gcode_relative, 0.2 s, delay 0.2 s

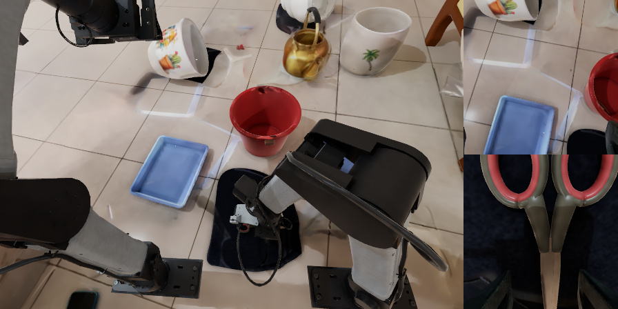R 152 -40 23, -1 0 -100, 99 -10 -1, 49. L 400 236 495, 65 0 -76, 0 -100 0, 98. Camera -3 0 712, 51 11 -85, 6 -99 -9

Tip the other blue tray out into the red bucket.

T1 G91 G1 X2.6 Y1.8 Z14.2 A0.5 B-0.5 C-0.1 S49.8
T2 G91 G1 X0.0 Y0.0 Z0.0 A0.0 B0.0 C0.0 S98.2
